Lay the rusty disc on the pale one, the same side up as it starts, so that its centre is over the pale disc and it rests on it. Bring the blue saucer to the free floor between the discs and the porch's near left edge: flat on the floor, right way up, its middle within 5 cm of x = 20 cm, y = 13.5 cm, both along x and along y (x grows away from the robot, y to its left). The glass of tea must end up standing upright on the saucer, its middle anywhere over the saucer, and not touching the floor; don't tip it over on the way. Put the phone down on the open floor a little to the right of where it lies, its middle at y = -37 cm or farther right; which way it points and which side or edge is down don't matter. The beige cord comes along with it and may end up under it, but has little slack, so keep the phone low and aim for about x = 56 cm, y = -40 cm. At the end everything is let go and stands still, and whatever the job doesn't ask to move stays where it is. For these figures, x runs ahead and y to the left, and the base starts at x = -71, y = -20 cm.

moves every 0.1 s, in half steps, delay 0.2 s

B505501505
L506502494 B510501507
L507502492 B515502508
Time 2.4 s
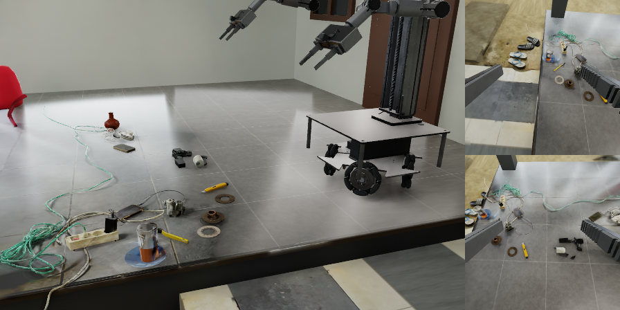C521 R488555796431568475468503595092e606514842 L563563617427563474466498594093e688517657 E500558

L504502495 B518503509
L504502495 B519503510
L506502496 B519503510
B518503510
B518503511
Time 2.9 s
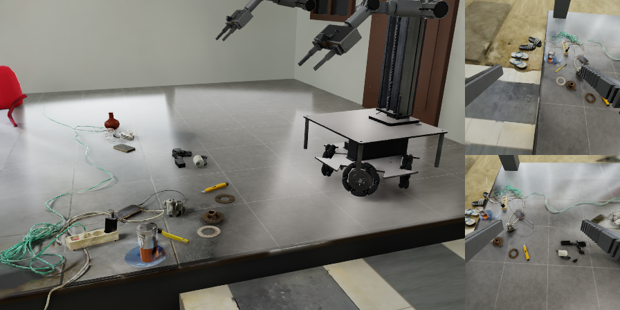C521 R484555791431568473466503594092e602514839 L562563614427563473464498593093e686517655 E500558

B518503511
B518503510
B518503510
B518503510
B518504510
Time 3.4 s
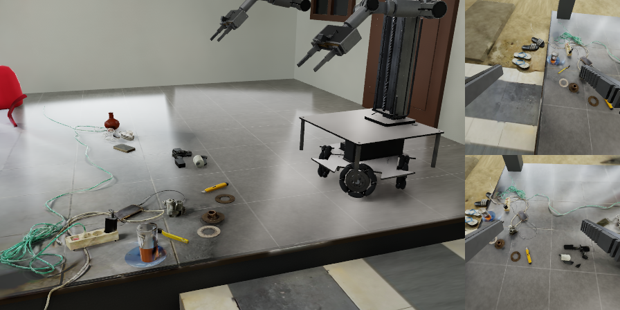C521 R477555782432568471463503593092e593514834 L560563607428563471461498592093e684517653 E500558

B519504511
B519504511
B519503511
B519503510
B518503510
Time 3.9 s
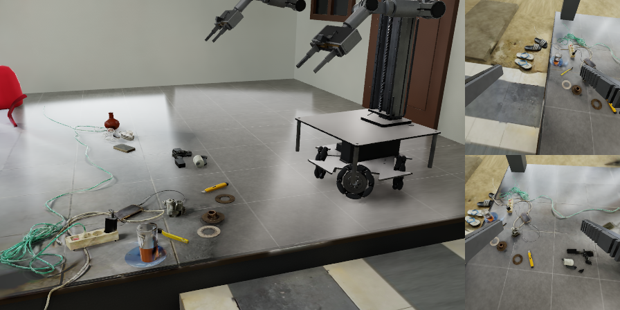C521 R471555774433568469461503592092e586514829 L559563601429563469459498591093e681517650 E500558

B518503510
B518503510
B518503511
B518503511
B518503510
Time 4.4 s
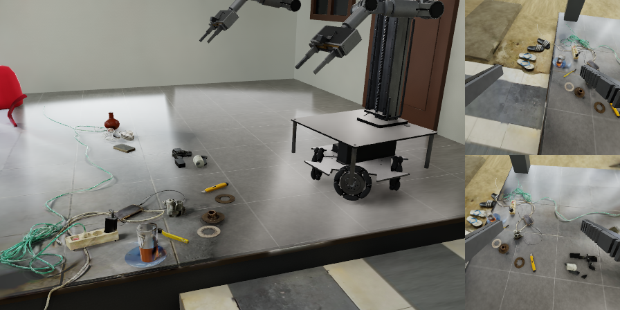C521 R465555766434568468459503591092e578514824 L557564595430563467456498590093e678517647 E500558

B519503510
B519503510
B519503510
B519503511
B518503511
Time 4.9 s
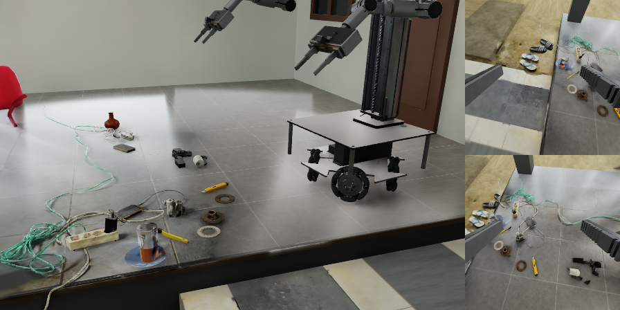C521 R460555758435568466456503590092e572514819 L556564590431563466454498589093e676517645 E500558

B518503510
B518503510
B518503510
B519503510
B519503511
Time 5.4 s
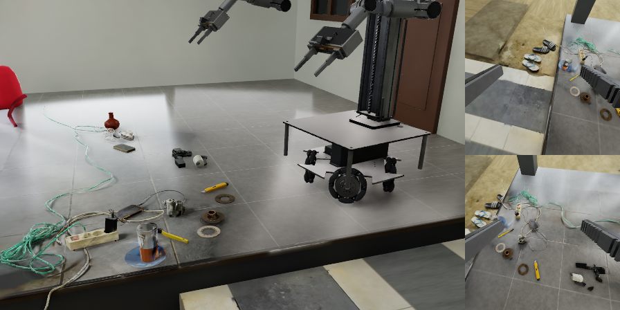C521 R454555749436568464454503589092e564514812 L555564583432563464452498587093e673517642 E500558

B519503511
B518503511
B518503510
B518503510
B518503510
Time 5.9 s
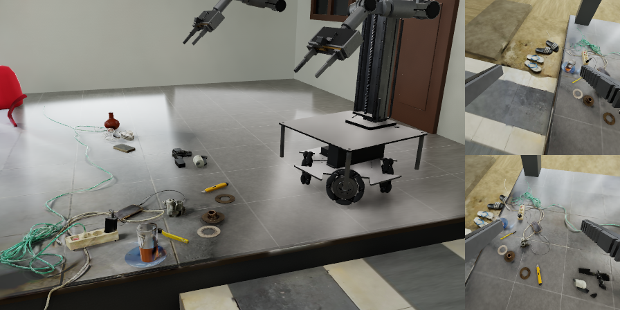C521 R449555740437568463451503587092e557514806 L554564577433563462449498586093e671517639 E500558

B519503510
B519504511
B519504511
B519503510
B518503510
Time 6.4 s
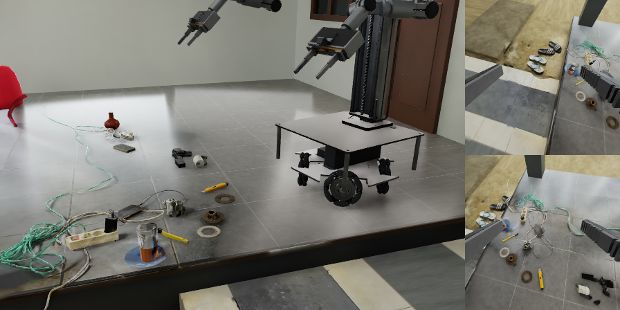C521 R444555731438568461449503586092e550514801 L554564571434563460447498585093e668517636 E500558

B518503510
B518503510
B518503511
B519503511
B519503511
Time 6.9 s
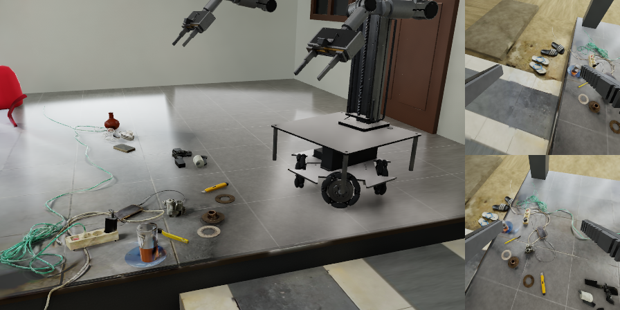C521 R440555723439568459447503585092e545514795 L553564566435563459445498584093e666517633 E500558

B519503510
B519503510
B518503510
B518503510
B518503511
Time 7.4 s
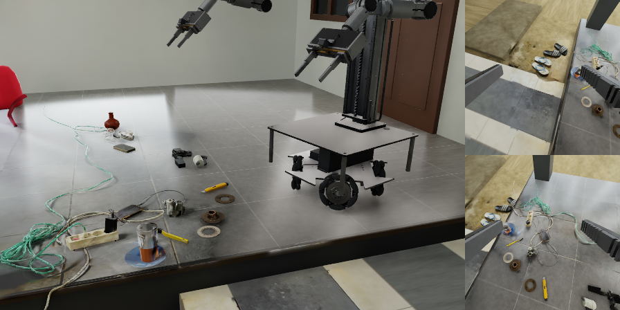C521 R434555713440568458445503583092e537514788 L553564559436563457443498582093e664517629 E500558

B518503511
B519503511
B519503510
B519503510
B519503510
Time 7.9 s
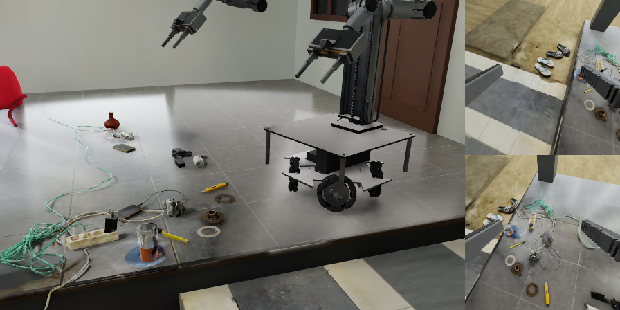C521 R430555703441568456442503582092e531514781 L553564553437563455440498580093e662517626 E500558

B518503510
B518503510
B518503510
B519503511
B519503511
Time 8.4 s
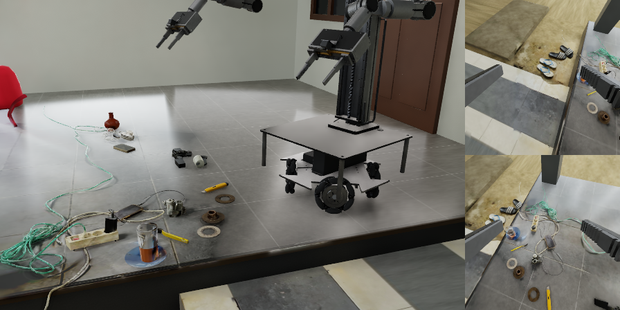C521 R426555694442568455440503580092e525514774 L553564547438563453438498579093e660517623 E500558

B519503511
B519503510
B518503510
B518503510
B518503510
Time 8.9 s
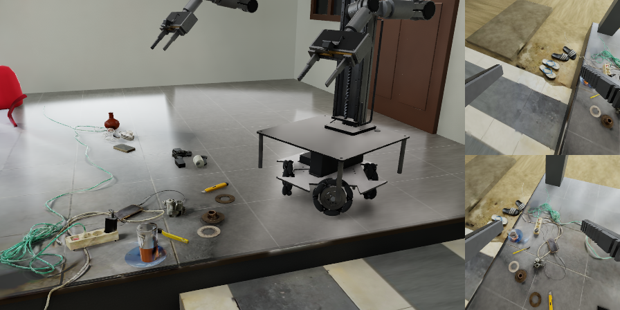C521 R423555684443568453438503579092e519514767 L553564541440563452436498577093e658517620 E500558

B519503510
B519503511
B519503511
B519503511
B519503511
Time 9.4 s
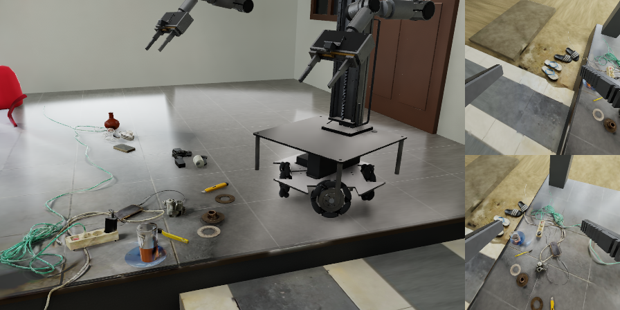C521 R419555675445568452436503577092e514514760 L553564535441563450434498575093e656517616 E500558

B518503510
B519503510
B518503510
B519502510
B519502510
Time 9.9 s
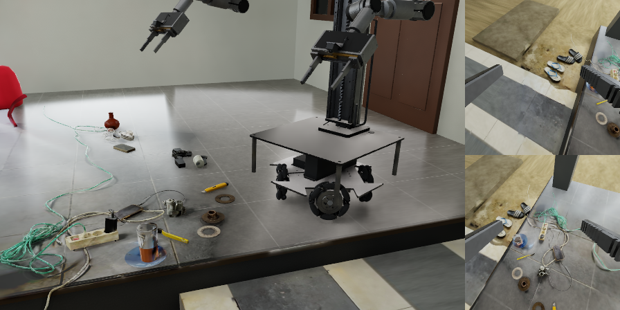C521 R416555665446568450434503575092e508514753 L554564529442563449432498574093e654517613 E500558

B519502510
B519503511
B518503511
B518503511
B518503510
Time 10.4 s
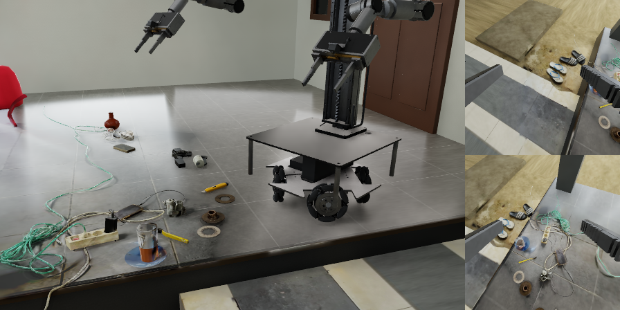C521 R413555656447568449432503573092e503514746 L554564523444563447430498572093e653517610 E500558

B519503510
B519503510
B519503510
B519503511
B518503510
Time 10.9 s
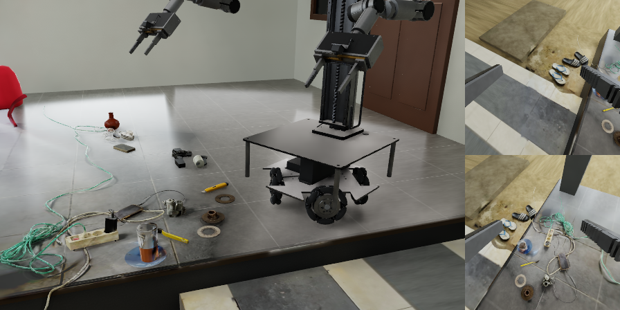C521 R410555646449568447430503572092e498514738 L555564516445563446428498570093e651517606 E500558

B518503510
B519503510
B519503510
B519503511
B514502508
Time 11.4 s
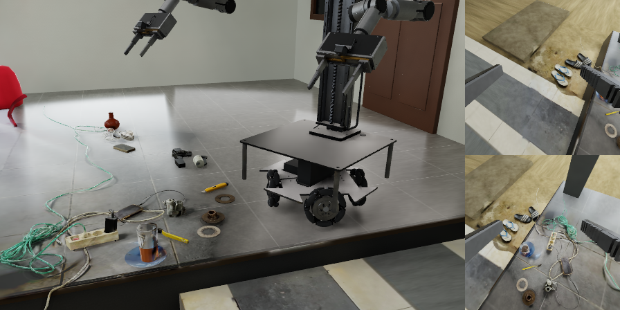C521 R408555636450568446428503570092e493514731 L556564510446563444427498568093e650517603 E500558

B509501505
hold
hold
hold
hold
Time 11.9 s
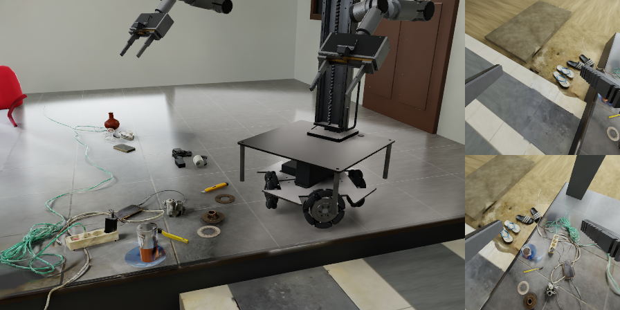C521 R406555630451568445427503568092e490514726 L557564507447563443426498567093e649517600 E500558

L497502500499502499500e499500499
L490512501493510493500e497500494
L479526503488518487500e498500489
L471538507481526482500e496498484
L467550512475536476500e498498480
L463562518471544472500e497498476
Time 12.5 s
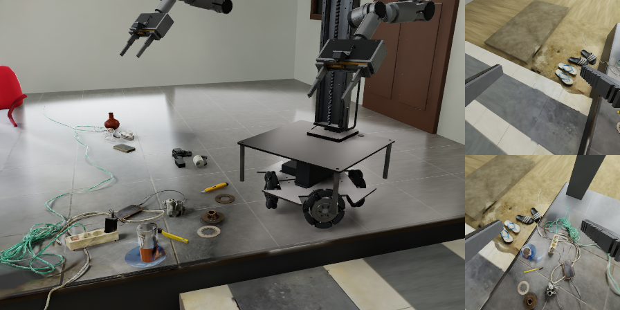C521 R406555629451568445427503568092e490514726 L554568507447563444432508573093e648517599 E500558

L462568524467550471500e494496473
L465578533464556468500e494496470
L472586543463562466500e494494467
L481592550462566465500e493494466
L495596556464568465500e491492467
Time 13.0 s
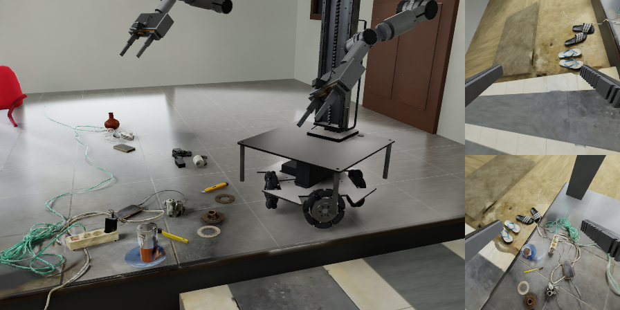C521 R406555629451568445427503568092e490514726 L546585513441563450472542586093e648517593 E500558

L509596563466572466500e491492467
L526598566470570471500e494492467
L540592567473568474500e494492470
L554588564475568474500e494490470
L563578559481562477500e495490469
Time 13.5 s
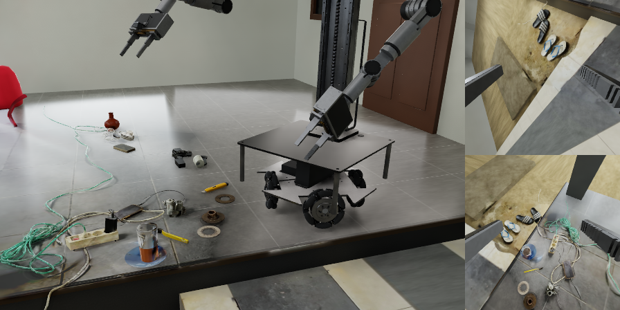C521 R406555629451568445427503568092e490514726 L546611530435569470542566562093e646515584 E500558

L569566551484556480500e497490473
L568554543488548484500e498492480
L561540533492538486500e498494486
L547526524495528491500e500496489
L526514514496516496500e500498494
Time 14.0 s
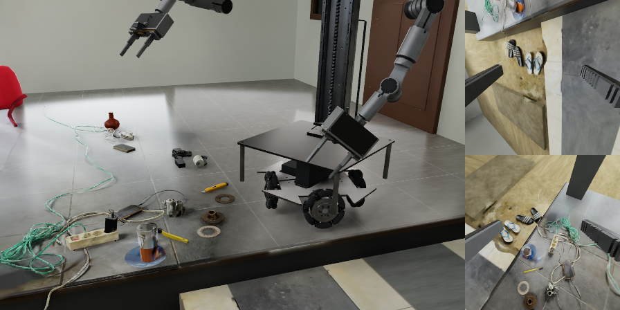C521 R406555629451568445427503568092e490514726 L565633546440580494579560512093e644512577 E500558

L508504503e500498497
hold
hold
hold
hold
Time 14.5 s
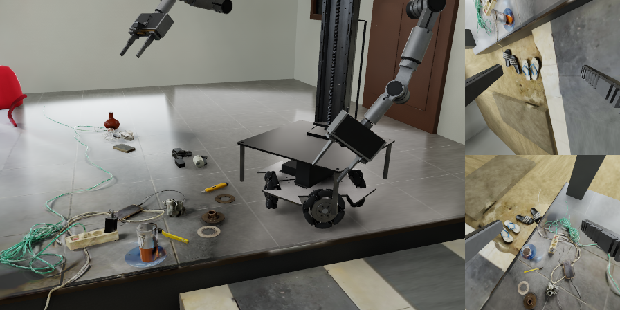C521 R406555629451568445427503568092e490514726 L570635549442582498582558502093e644512576 E500558

R515528513507496499500e504502510
R559600552526482495500e516506540
R618684612548464490500e530508576
R669738676564452484500e540506605
R609646620539472489500e524500567
R624638649540468485500e525494572
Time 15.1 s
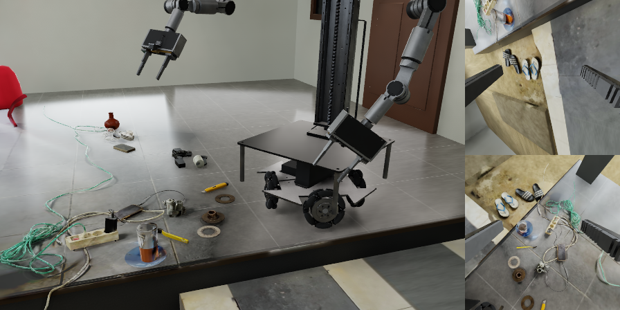C521 R424583645464582456415491552093e493515736 L570635549442582498582558503093e645512576 E500558

R688678732557448477500e537486602
R630612663537468482500e526488566
R614578656532472481500e522484559
R636580687538462479500e524480567
R613558660530472483500e521482555
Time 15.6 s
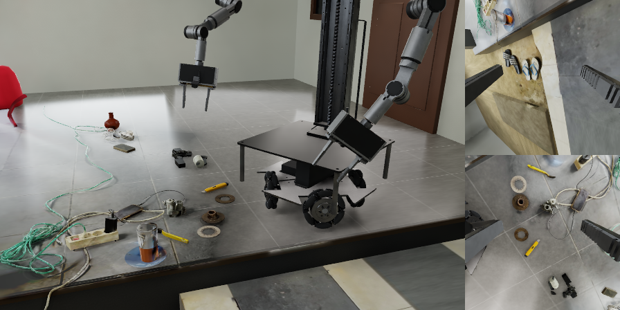C521 R461620689489598484402492516093e501514757 L569635549442582498582558502093e644512576 E500558

R543518561510490493500e508492523
R507502510
hold
hold
hold
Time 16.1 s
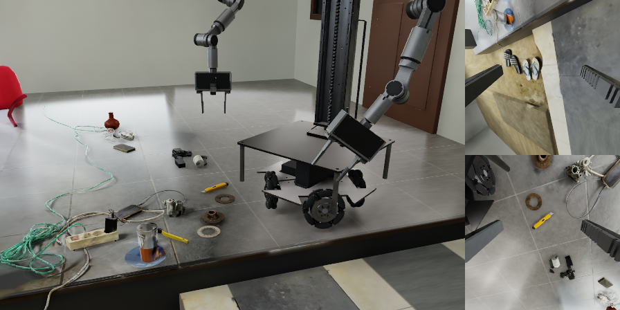C521 R478629714500600500400500501093e504511765 L569635548442582498582558502093e643512575 E500558

R500512500 L497510500501502501500
R500524500 L493520498501504501500
R499528499 L487522498503504503495
R500526497 L483516494501504504495
R500530500500500500495 L490526498500506503495
R500530500500500500495 L493528498500506503500
R500532500 L492526497500506503500
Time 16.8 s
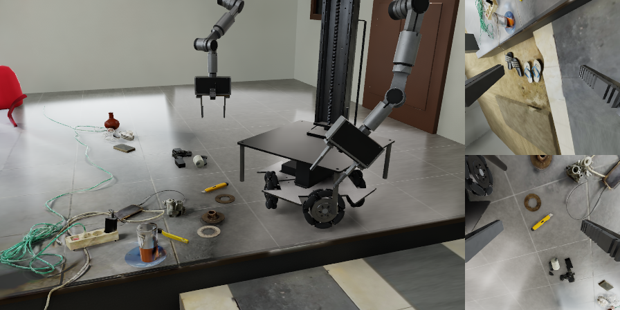C521 R477635713499600499400499500092e504515764 L567640548441580501580559499088e631513574 E500558

R501532501 L493526498501506501500
R501530501 L493526498503504503494
R500530500 L492526497501504504494
R500530500500500500495 L493528498500506503495
R499530501500502500495 L493528498501506501500
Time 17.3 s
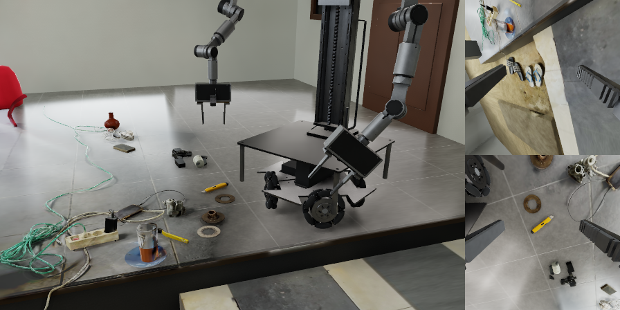C521 R478642712499600499400499500089e504524765 L566646548439579505579561496083e631522572 E500558

R500532503 L492526497501506501500
R500532500 L492526497500506503500
R500530500 L493526498501504504494
R500530500 L493528498501506504494
R501532501500500500495 L493528498501506501495
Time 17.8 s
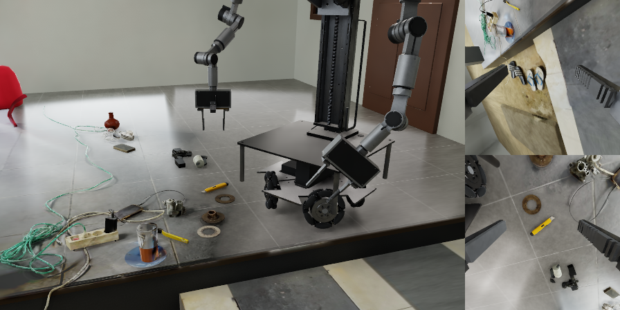C521 R477650712499600499400499501085e504533766 L564653547437577509577563492079e630530569 E500558

R501532501500500500495 L494528497501506501500
R499530501500500500495 L492526497500506503495
R499532501 L493526498500504503500
R501530501 L493526498500504503500
R500530500 L494526497501506501500
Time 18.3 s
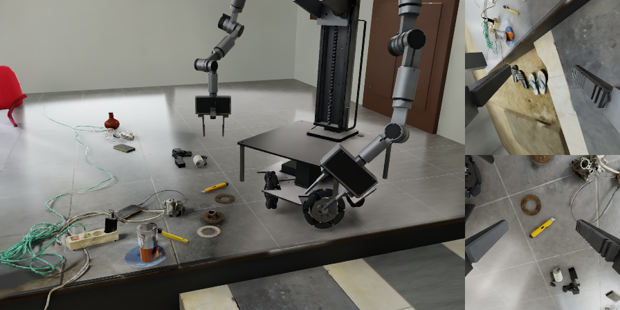C521 R477657712499600499400499501080e504542767 L562659547436576513575565488071e630539567 E500558

R500532500 L492526497503506503495
R500530500 L492526497501506504495
R501532501501500499495 L493528498500506503495
R499532501501500499495 L493528498500506503500
R500530500 L492526497501506501495
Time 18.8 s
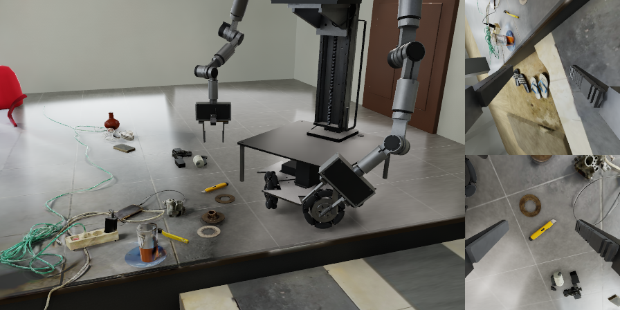C521 R478665712500600499400500500078e504552769 L560665547435574517572568485066e630547565 E500558

R500530500 L494528497501504501500
R500530500 L492526497500504503500
R501532501 L493526498501506504500
R500532500500500500494 L493526498501506504495
R500532500500500500495 L492528497500506503495
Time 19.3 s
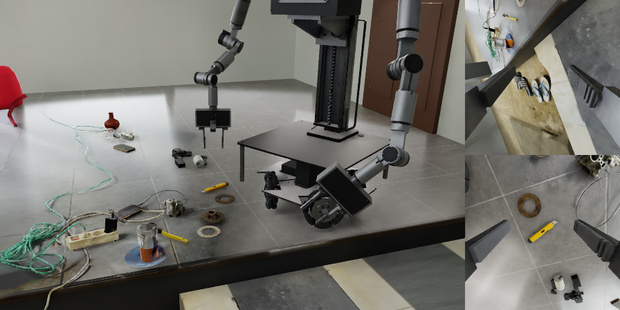C521 R477672712500600499400500500076e504561769 L558672546434572521570569482062e629556563 E500558

R500530500 L492528497501506501495
R501530501 L492526497501506501500
R500532503500500500495 L493526498500506503495
R500532500 L493526498500506503500
R500530500 L494528497501506501500
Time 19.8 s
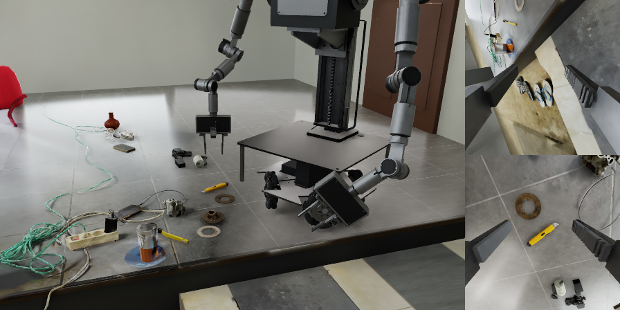C521 R477679712500600499400500500071e504571771 L556678546433570525567571479055e628565560 E500558

R500530500 L492528497503504503500
R501532501 L493528498501504504495
R500532500 L493526498500506503495
R500532500500500500495 L493526498500506503495
R499532501500500500495 L493526498500506503500
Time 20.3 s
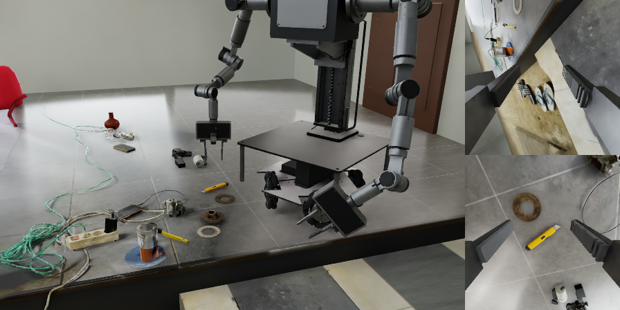C521 R477687712499600499400499500068e504582772 L554685545433568529564573476050e627574558 E500558

R500532503 L494528497501506501495
R501530501 L492526497503506503500
R500530500 L492528497501504504500
R500532500 L492528497500504503500
R500532500500500500495 L493526498501506501495
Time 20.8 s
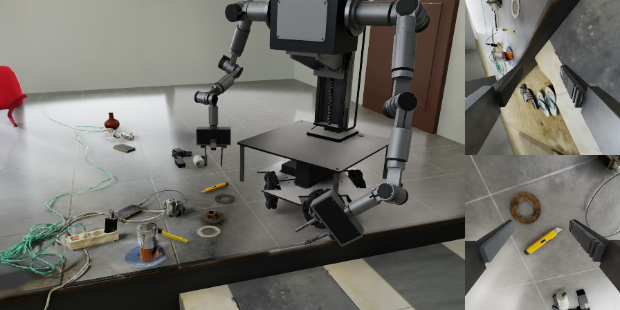C521 R477694712499600499400499500064e504592774 L552691545433566533561575474044e626583556 E500558

R501532501500500500495 L493526498501506501495
R501532501500502500495 L493528498500506503495
R500530500 L493528498500506503500
R500532500 L493528498501506504500
R500532500 L493528498503506503500
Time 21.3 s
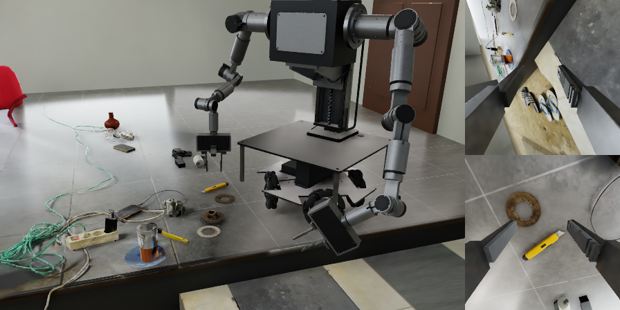C521 R477701712499600499400499501059e504602775 L550697544433564537557577471039e625592554 E500558

R500532500 L492528497501506501494e507544490
R501532501 L492526497500504503494e515544489
R501532501500500500495 L494528497500504503495
R499530501500500500495 L494528497501506501500
R499532501 L493528498503506503500
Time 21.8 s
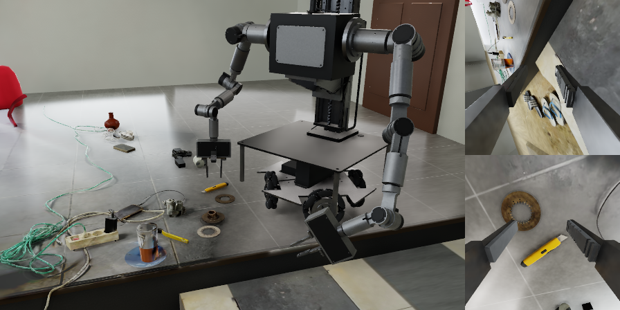C521 R477709712499600499400499501057e503613776 L548703544433562541553578468033e624602552 E500558

R501532501 L493528498501506504500e505546490
R501532501 L492526497500506503494e512548489
R500532500 L493528496501506501494e509548492
R500532500500500500494 L494528497501506501495
R500532500500500500494 L492528497501504504500e504548496
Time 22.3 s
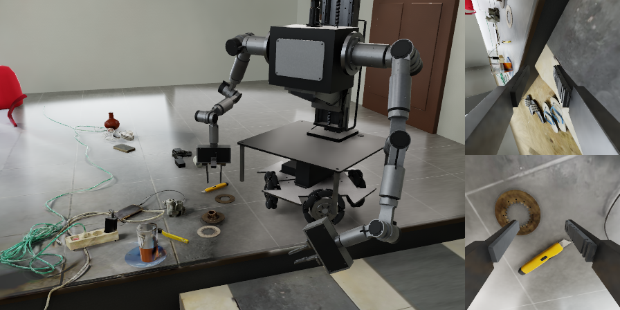C521 R477716713499600499400499501055e503624777 L547710543434560545550580466028e623611549 E500558

R500520500 L496518498e511534498
R500516500 L499516499501502501500e510530499
R500518500 L497516497500504500500
R501522501 L497518497
R501512501 L496508498
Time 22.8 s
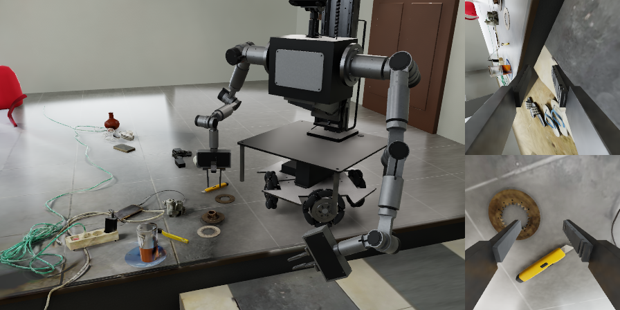C521 R477722713499600499400499501050e502633778 L546715543435559548547581465025e622619548 E500558

R500508500e497514500 L496506501501502501494e491510503
R500510500e496526501 L497508500501504501494e497520497
R500514500 L499512499
R500510500 L496510498500502503500
R500510500 L497510500
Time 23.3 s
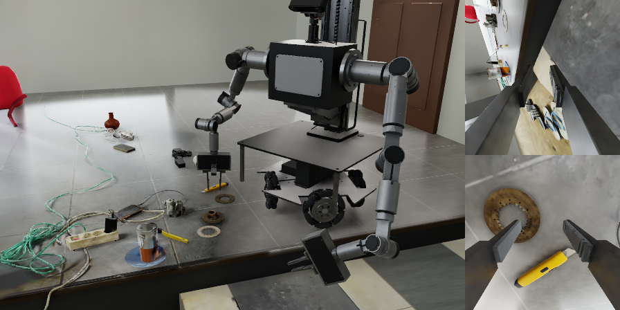C521 R477725713499600499400499501050e502638779 L545717543436559549546581464020e619622548 E500558

R500512500 L497510500
R500506500 L497504500
Re499512501
Re499512501
hold
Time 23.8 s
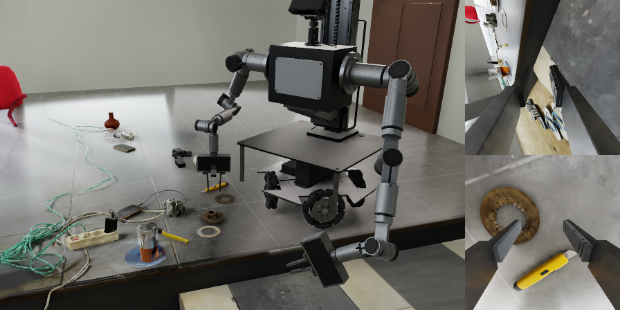C521 R477727713499600499400499501050e501640779 L544719543435558550545582464020e618624548 E500558

hold
hold
R506508500500500500495
R510516505500500500495
R513520505
R513522505
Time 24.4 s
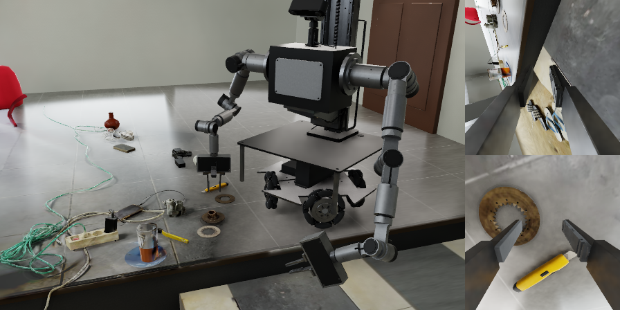C521 R477728713499600499400499501047e502641779 L544719543435557550545582464020e619625548 E500558

R513524505
R511524503
R507524502
R504524502
R501522501
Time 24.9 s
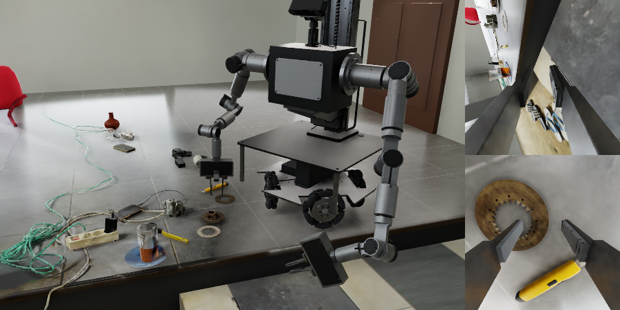C521 R480734714499600499400499501046e504641779 L544719543435557550545582464020e619625548 E500558

R500518500
R500510500500500500476
R501504499500500500476
R500502500500500500474
R500500500500500500484
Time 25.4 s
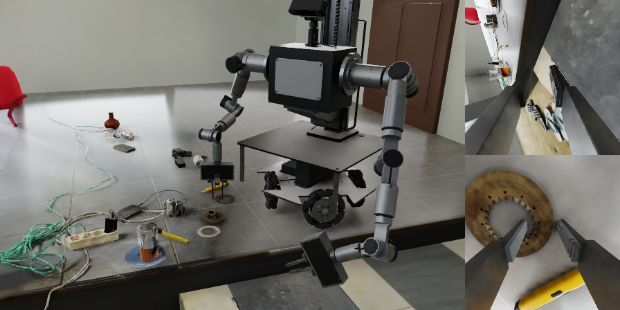C521 R481738715500600500400500501031e505641779 L544719543435557550545582464020e619625548 E500558

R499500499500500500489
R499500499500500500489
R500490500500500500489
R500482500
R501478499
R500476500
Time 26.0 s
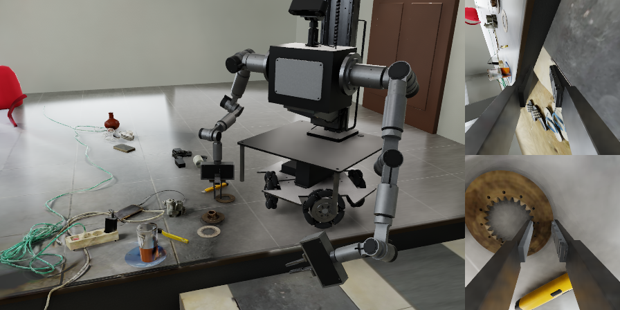C521 R481737714499600499400499501022e505641779 L544719543435557550545582464020e619625548 E500558

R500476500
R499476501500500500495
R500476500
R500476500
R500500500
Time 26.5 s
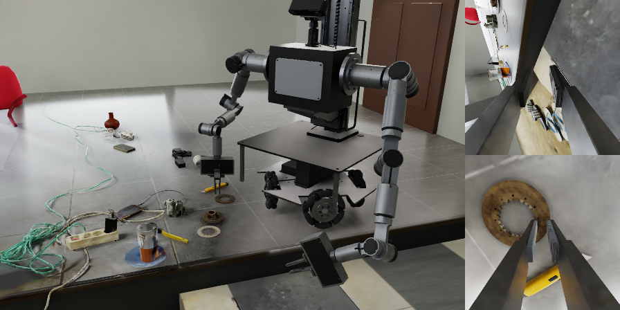C521 R481730714499600499400499501012e504641780 L544719543435557550545582464020e619625548 E500558

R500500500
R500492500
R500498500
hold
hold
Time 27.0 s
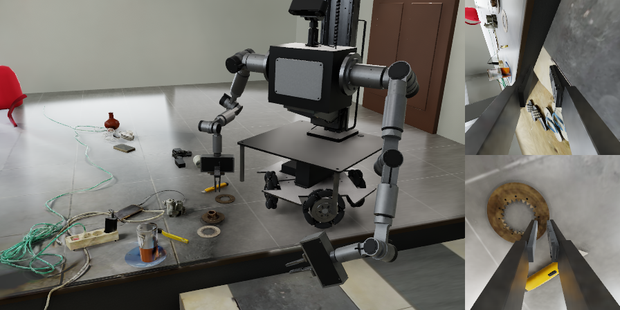C521 R481728714499600499400499501012e504640780 L544719543435557550545582464020e619625548 E500558

hold
R500508500500500500510
R500518500500500500510
R501522499500500500517
R501522499500500500513
R501524499500500500513
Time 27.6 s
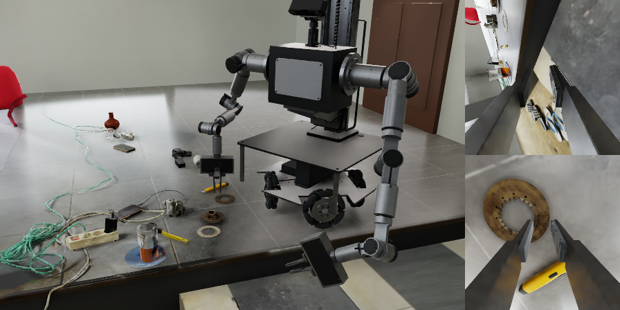C521 R481730715499600499400499501025e504640780 L544719543435557550545582464020e619625548 E500558

R499522499500500500508
R499512499
R499510499
R500512500
R501512499
